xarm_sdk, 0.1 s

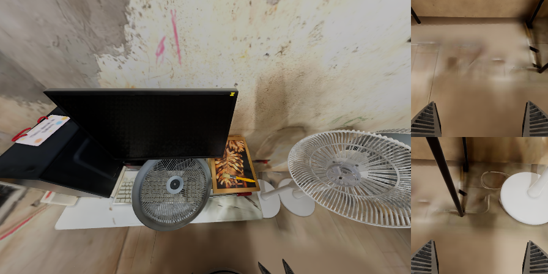R 432 -234 -183, 50 0 -87, 0 -100 0, 119. L 422 238 -181, 49 1 -87, -2 -100 -2, 119. Base. Camera 640 123 665, 58 -7 -81, -7 -100 3
right.set_servo_cartesian([431.9, -234.0, -183.0, 180.0, -29.7, 0.3])
right.set_gripper_position(844)
left.set_servo_cartesian([422.2, 237.6, -181.1, -178.6, -29.1, -1.7])
left.set_gripper_position(842)
base.move(0.0, 0.0, 0.0)

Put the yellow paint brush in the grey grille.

left.set_servo_cartesian([422.0, 237.6, -181.2, -178.6, -29.0, -1.7])
left.set_gripper_position(846)
base.move(10.0, 1.5, 0.1)
